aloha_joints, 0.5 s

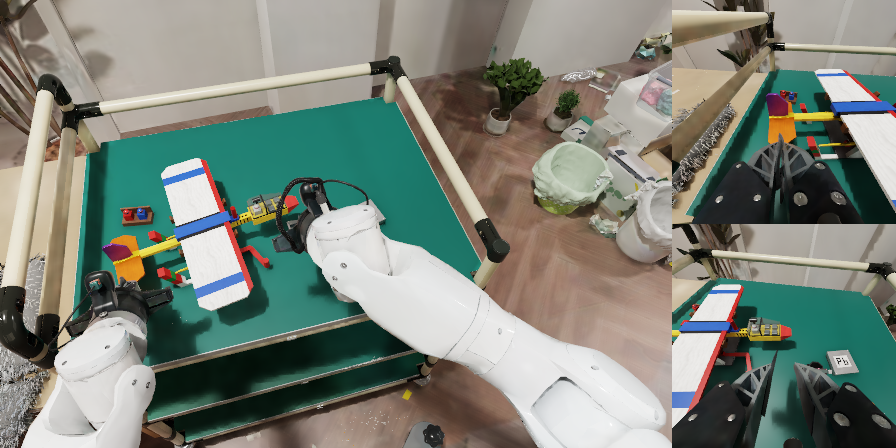R joints -40 -70 39 -86 85 46 -57, 620 -49 157, 71 10 -69, 16 -99 1, 29. L joints 70 -58 -65 -96 -61 38 44, 585 265 109, 81 13 -57, 16 -99 0, 0. Camera 183 14 767, 56 -15 -82, -24 -97 1
[1.227, -1.011, -1.141, -1.680, -1.060, 0.655, 0.769, 0.00, -0.705, -1.215, 0.676, -1.492, 1.482, 0.801, -0.999, 0.34]

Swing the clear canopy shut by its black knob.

[1.245, -1.004, -1.153, -1.716, -1.072, 0.667, 0.790, 0.17, -0.689, -1.199, 0.650, -1.492, 1.510, 0.783, -1.002, 0.35]
